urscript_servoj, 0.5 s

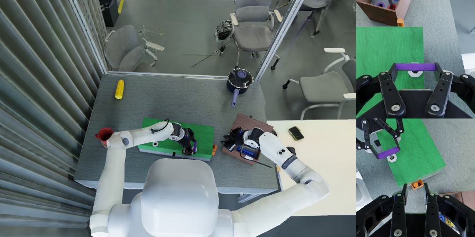R joints -77 -65 91 -101 11 -24 43, 406 -244 254, 27 46 -85, 87 -50 0, 32. L joints -73 6 -95 -70 -18 -28 -41, 394 -95 163, -5 -52 -85, -99 10 0, 66. Camera -22 -19 1273, 47 2 -88, 5 -100 1
servoj([-1.3423, -1.1358, 1.5908, -1.7624, 0.1978, -0.4167, 0.7527]) # right
rq_move(163) # right
servoj([-1.2747, 0.0974, -1.6618, -1.2226, -0.3182, -0.4854, -0.7199]) # left
rq_move(65) # left

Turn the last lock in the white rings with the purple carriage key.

rq_move(162) # right
servoj([-1.2643, 0.0882, -1.6689, -1.2030, -0.3330, -0.4891, -0.7078]) # left
rq_move(165) # left
